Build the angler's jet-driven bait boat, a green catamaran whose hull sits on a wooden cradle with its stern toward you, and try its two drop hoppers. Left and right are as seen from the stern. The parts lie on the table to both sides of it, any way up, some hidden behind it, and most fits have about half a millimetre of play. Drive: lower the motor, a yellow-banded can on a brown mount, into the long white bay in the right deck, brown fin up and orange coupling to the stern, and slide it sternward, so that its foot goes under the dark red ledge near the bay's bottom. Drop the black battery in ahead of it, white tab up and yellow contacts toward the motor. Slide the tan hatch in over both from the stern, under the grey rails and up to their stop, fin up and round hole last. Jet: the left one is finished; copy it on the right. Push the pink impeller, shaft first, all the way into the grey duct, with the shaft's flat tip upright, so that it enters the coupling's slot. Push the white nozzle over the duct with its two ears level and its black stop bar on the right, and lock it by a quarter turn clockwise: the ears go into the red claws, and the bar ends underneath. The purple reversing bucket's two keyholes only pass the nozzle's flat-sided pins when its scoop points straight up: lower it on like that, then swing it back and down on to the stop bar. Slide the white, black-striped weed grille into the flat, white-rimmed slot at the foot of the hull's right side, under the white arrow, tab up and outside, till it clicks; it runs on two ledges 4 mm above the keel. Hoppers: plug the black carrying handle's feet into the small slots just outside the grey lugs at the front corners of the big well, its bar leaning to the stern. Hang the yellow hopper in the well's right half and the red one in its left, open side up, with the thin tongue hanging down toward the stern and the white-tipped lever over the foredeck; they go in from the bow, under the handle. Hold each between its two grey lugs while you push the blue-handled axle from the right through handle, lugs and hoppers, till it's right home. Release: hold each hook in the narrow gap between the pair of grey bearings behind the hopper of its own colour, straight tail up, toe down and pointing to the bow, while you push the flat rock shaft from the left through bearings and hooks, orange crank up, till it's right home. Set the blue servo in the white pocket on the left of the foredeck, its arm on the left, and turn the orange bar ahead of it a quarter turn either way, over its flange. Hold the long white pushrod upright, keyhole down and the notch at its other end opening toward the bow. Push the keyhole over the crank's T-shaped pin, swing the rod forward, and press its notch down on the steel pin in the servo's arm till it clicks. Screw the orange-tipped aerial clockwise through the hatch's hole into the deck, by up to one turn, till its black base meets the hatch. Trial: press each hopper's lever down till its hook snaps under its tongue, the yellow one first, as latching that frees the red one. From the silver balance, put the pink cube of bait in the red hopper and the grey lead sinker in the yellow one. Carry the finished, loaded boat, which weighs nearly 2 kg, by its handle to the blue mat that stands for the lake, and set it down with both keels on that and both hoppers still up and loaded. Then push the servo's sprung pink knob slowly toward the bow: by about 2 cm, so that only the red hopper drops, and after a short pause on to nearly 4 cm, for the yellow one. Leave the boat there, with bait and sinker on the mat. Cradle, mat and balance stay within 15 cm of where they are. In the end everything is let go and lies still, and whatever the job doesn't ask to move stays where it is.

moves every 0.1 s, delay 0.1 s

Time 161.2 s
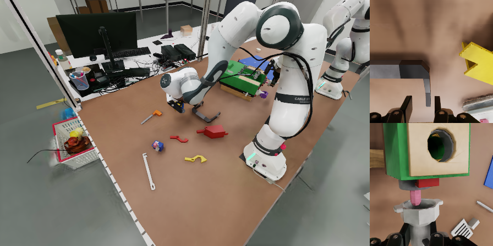C547 R681666510524590536553457573028e758539525 L525671447546576546429500571032e572534387

R498502500
R498502499
R499502499
R499502498
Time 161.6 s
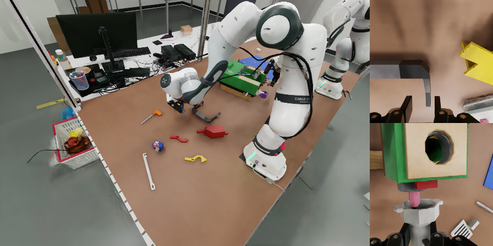C547 R681666511524590536553457573028e758539525 L525671447546576546429500571032e572534387

R499502499
R499502499
R498502499
R496502501
R494501503
R493501503
R493500502
R495500500
R496500500
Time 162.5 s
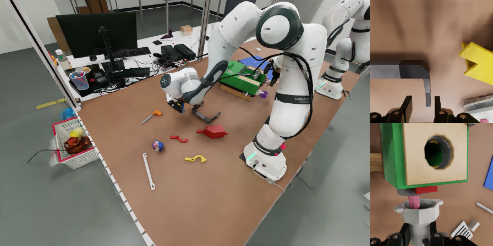C547 R680667511524590536554457573028e757540525 L525671447546576546429500571032e572534387

R496500500
R496500500
R497500500
hold
hold
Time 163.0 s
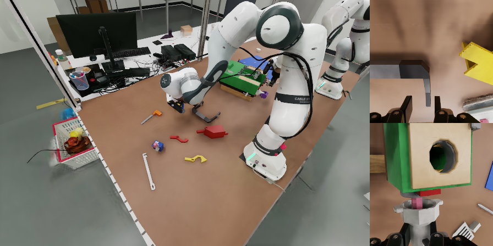C547 R679667511524591535553457573028e757540525 L525671447546576546429500571032e572534387

hold
R501499501
R501498501
R502498501
R502499501
R502499501
